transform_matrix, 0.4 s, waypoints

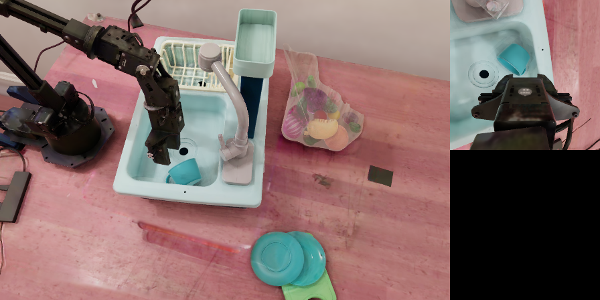R 249 -51 152, 14 -29 -95, -8 -96 28, 37. Camera 419 -315 663, -12 48 -87, 97 24 0
matrix: 0.987 -0.079 0.138 0.249 -0.035 -0.956 -0.292 -0.051 0.154 0.284 -0.946 0.152; gripper: 0.037

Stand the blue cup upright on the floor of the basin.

matrix: 0.854 -0.512 0.092 0.242 -0.473 -0.837 -0.277 -0.041 0.218 0.193 -0.957 0.130; gripper: 0.028
